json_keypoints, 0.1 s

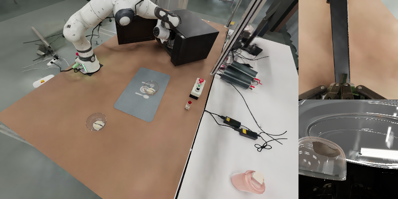R 541 175 132, 36 84 -41, -93 29 -21, 25. L 112 23 300, 1 0 -100, -72 69 0, 0. Camera 830 -1097 772, -23 55 -80, 88 47 6
{"right": {"points": [498.3, 74.7, 181.7, 561.9, 168.8, 136.9, 520.1, 181.9, 127.5]}, "left": {"points": [111.7, 22.6, 419.8, 105.1, 29.5, 299.8, 119.5, 15.7, 299.8]}}

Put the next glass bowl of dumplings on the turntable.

{"right": {"points": [486.6, 43.6, 188.2, 551.0, 139.8, 149.5, 509.3, 153.4, 140.0]}, "left": {"points": [111.2, 24.5, 412.8, 103.6, 32.3, 292.9, 118.2, 18.3, 292.7]}}
